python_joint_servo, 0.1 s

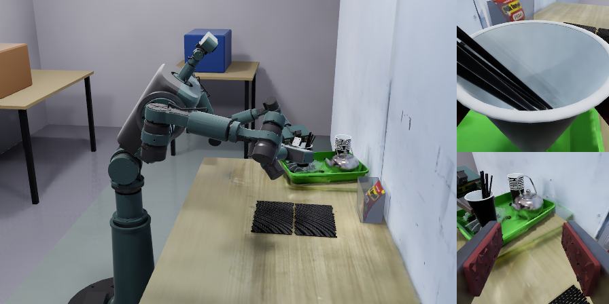R joints 25 72 137 94 -48 -43 -39, 719 -16 219, 63 74 -26, 76 -65 -1, 40. L joints -145 -77 97 -92 -76 73 60, 761 253 130, 32 -88 -35, -94 -34 -1, 67. Base. Camera 383 -1815 881, 3 94 -34, 100 -3 0
right.servo_j([0.436, 1.258, 2.392, 1.641, -0.839, -0.747, -0.677])
right.gripper.move(0.040)
left.servo_j([-2.529, -1.342, 1.697, -1.601, -1.319, 1.276, 1.052])
left.gripper.move(0.067)
base.move(0.000, 0.000, 0.000)

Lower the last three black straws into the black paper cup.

left.servo_j([-2.520, -1.348, 1.695, -1.577, -1.322, 1.269, 1.086])
left.gripper.move(0.066)
